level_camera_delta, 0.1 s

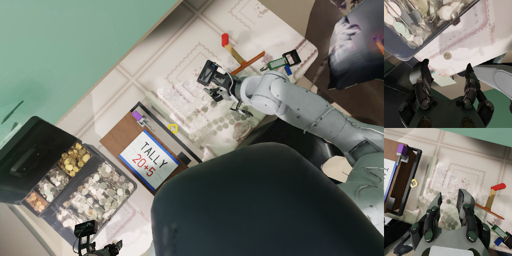R 57 863 283, -63 71 32, 45 0 89, 36. L -289 979 -261, 1 99 10, 96 -3 29, 80. Camera 1054, 0 99 16, 100 0 0

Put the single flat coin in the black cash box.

R500500500500500500501 L502505497500500500501
